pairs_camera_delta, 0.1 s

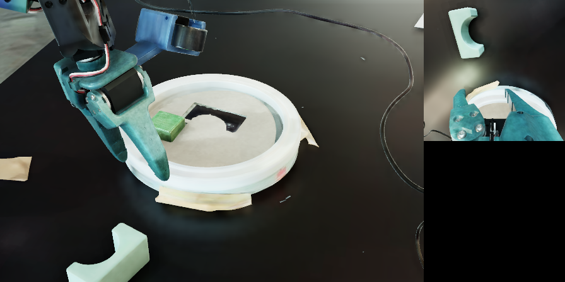R -66 13 510, 22 80 56, -70 -27 66, 50. Camera 373, -2 -80 -60

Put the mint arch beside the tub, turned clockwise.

position x=-4 y=+31 z=-33 rotation rx=-2.2 ry=-10.4 rz=+2.8 grip=-4
